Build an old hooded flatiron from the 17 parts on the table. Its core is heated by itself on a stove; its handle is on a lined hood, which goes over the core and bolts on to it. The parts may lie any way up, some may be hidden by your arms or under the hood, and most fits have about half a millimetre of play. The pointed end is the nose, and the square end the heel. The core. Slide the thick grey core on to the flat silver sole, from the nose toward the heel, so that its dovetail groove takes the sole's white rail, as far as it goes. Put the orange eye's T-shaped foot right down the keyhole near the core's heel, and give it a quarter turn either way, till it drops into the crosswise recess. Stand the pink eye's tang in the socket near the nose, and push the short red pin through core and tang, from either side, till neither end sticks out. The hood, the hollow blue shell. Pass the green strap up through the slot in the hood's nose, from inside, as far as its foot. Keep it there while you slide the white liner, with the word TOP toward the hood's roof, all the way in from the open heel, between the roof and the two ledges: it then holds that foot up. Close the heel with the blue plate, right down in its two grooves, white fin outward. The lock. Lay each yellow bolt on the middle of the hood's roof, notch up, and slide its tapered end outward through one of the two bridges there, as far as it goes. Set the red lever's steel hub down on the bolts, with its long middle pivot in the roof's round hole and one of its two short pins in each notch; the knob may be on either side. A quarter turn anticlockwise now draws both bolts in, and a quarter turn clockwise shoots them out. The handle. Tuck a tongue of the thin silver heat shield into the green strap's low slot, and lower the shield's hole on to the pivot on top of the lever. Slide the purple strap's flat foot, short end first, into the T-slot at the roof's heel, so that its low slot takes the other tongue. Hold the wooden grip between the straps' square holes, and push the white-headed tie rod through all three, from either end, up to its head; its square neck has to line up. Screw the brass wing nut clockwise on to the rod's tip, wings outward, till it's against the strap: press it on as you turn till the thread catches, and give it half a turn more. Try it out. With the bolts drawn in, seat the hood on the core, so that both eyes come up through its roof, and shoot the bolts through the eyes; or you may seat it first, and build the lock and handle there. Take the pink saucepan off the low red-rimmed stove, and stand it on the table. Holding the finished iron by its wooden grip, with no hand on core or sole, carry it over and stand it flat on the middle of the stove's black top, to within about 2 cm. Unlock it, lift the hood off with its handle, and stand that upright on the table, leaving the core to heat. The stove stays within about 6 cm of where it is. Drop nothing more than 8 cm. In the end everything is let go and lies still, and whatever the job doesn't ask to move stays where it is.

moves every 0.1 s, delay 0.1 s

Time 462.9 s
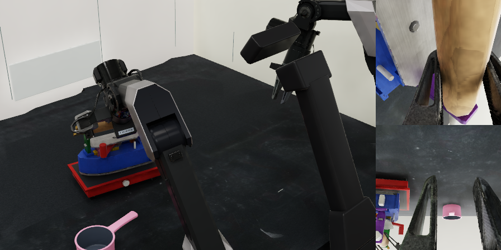C529 R561671585467590471565500424031 L457673557479567571466427559032

L501510499
L502510499
L502510499
L502509499
L502509499
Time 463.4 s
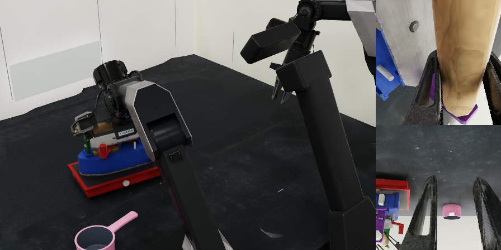C529 R561671585467590471565500424031 L457674557479567571466427559032

L502509498
L502509499
L501507499
L501507499
L502508498
L502510498
L503511497
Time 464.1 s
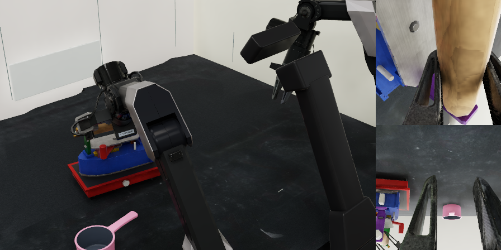C529 R561671585467590471565500424031 L457674557479567571466427559032

L503512497
L503514497
L503515496497500498490
L503515496497500498490
L503515497496500498490
